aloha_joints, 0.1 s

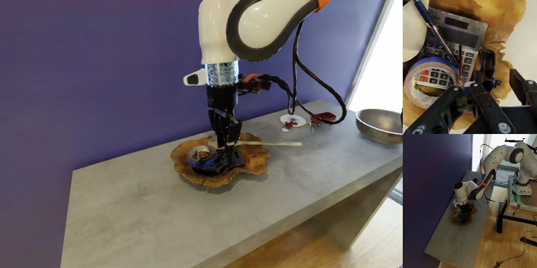R joints 28 46 17 -83 -5 121 -39, 494 482 121, -18 3 -98, -98 11 18, 40. Camera 146 739 442, 74 -39 -54, -49 -87 -4
[0.493, 0.796, 0.303, -1.450, -0.094, 2.118, -0.675, 0.45]

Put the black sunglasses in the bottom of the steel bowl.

[0.502, 0.831, 0.300, -1.410, -0.109, 2.097, -0.700, 0.45]
